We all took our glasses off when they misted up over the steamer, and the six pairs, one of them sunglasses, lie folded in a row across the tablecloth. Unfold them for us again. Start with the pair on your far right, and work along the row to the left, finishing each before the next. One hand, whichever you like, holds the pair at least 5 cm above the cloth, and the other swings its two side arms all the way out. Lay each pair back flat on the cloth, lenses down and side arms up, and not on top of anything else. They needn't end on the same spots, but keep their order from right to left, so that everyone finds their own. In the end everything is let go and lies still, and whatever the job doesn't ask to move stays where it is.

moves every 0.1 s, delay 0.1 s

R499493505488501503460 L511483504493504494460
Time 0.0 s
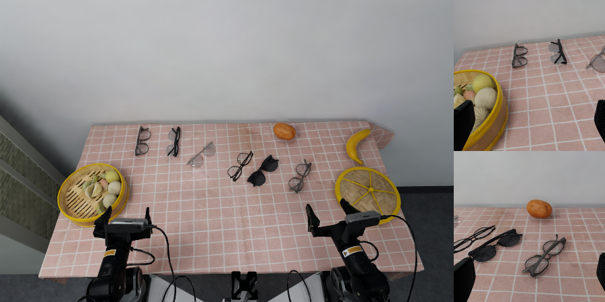C556 R569688329481522596598507518100 L428689325494530595599513502100

R498486510476502505460 L522465509485507487460
R497482520468505506460 L532453517481510483460
R497483527466507507462 L537450523481511480467
R498492536465510505475 L540457529480512481480
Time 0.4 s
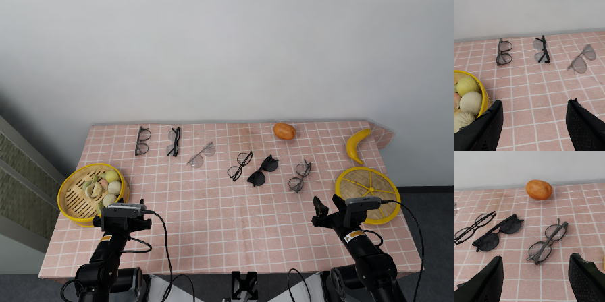C556 R568684333482545587598515513045 L434678328505544590600502493046

R499499541465512503491 L542462532480512481494
R500509547466514500500 L543466536480513482500
R501515550467514498500 L545469538481513482500
R501526552468516496500 L546474540482514483500
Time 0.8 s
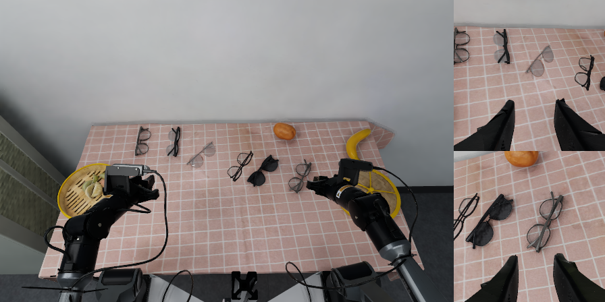C556 R567684347490576564597521491029 L446665340526559576597480483033

R502534552469517494500 L547477541483514484500
R502544549471518491500 L548482542483515484500
R504547545473519490500 L549485542483516484500
R505553539476518488500 L550490542484516484500
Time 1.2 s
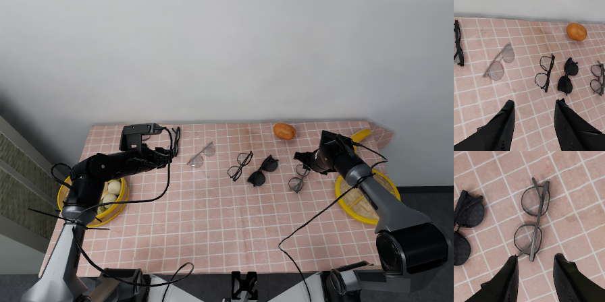C556 R567696364505594533594507467029 L460659355547567558588460475033

R506556534478518487500 L551493541484517484500
R505538520485511490500 L536496526490512489500
R504518508492506494500 L521498512494507494500
R504503500497501497500 L510497501498504497500
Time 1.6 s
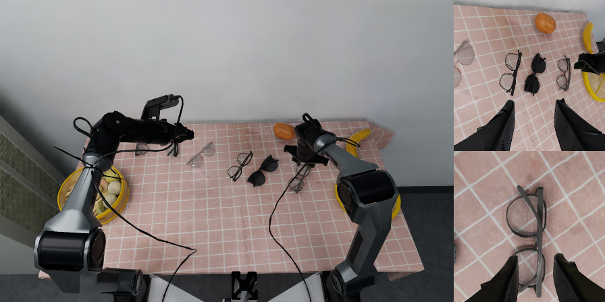C556 R567712374519598510587488452029 L472658368563567540578444471033

R502498500 L507496499500503498500
R502498501 L506497499
R502498501 L505497500
R502498500 L505497500
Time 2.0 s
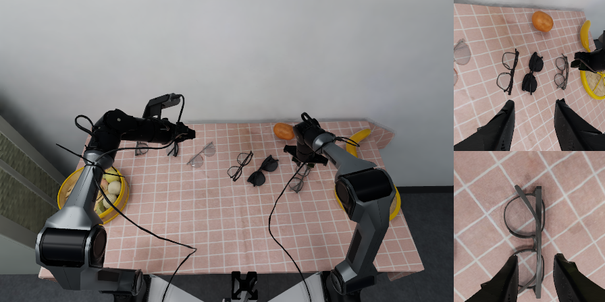C556 R567713375520598509587487452029 L473658368564567539577443471033

R502499500 L505497500
R503499500 L505497500
R503499500 L505497500
R502499500 L504498500
R502499500 L503499499
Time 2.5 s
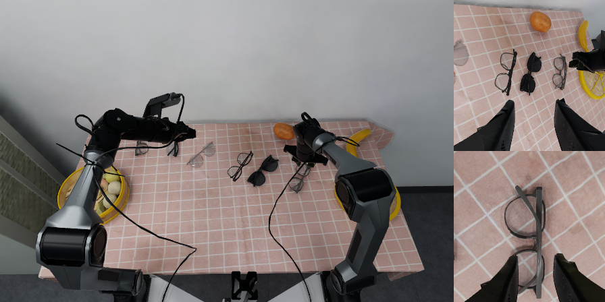C556 R567713375520598509587487452029 L473657368565566539576443470033

R503499500 L502500499
R503499500
R502499500
R502499500
R502499500
R503499500
R503499500
R502499500
hold
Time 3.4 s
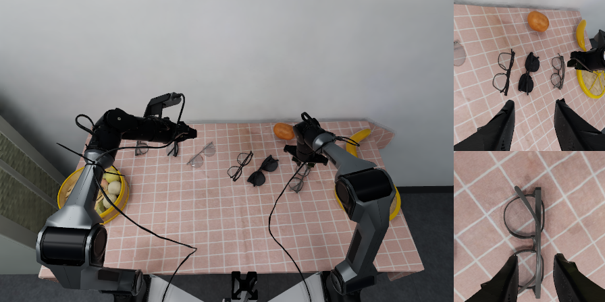C556 R567712375520598509586486452029 L474657368565565538576442469033

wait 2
R505513501
R508526502
R510537503
R511542504
R510532504
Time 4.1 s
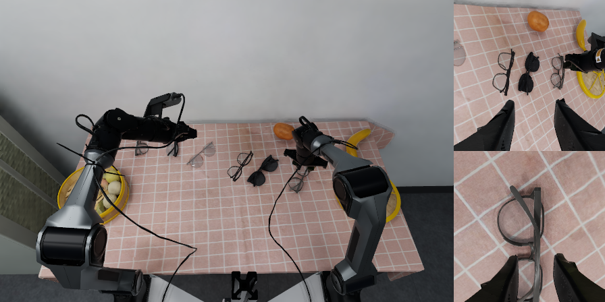C556 R569720375522597507587484453029 L474657368565565538576442469033

R507522503
R505515503
R504513502
R504510501
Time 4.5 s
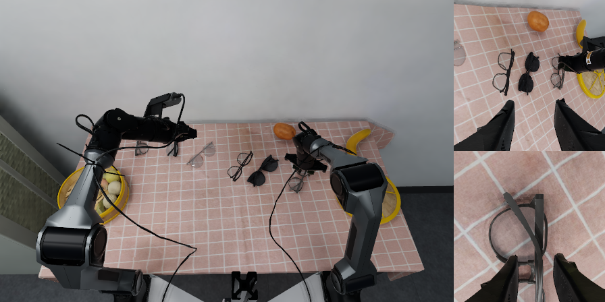C556 R571727375522597508587484453029 L474657368565565538576442469033

R503507500
R503504500
R502503500
R502503500501501500477
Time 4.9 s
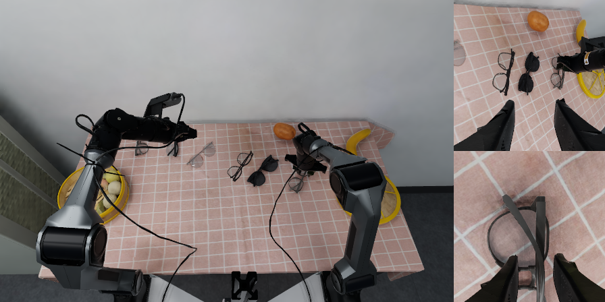C556 R571728376522597508587485453029 L474657368565565538576442469033

R502503500501501500477
R502503499501501500490
R502503499
R502503499
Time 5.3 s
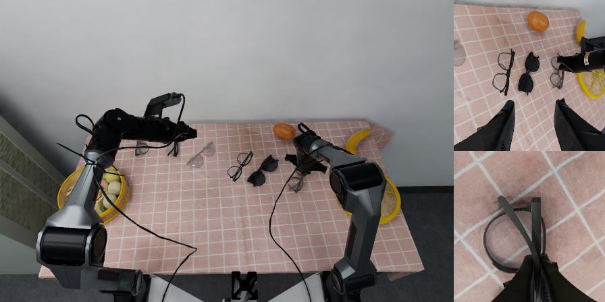C556 R571728376522597508587485452005 L474657368565565538576442469033

R502502499
R498481501501499501500 L513511497498505492500
R494459502502498501500 L527523494496510484500
R476449506506492504500 L533531495496510477500
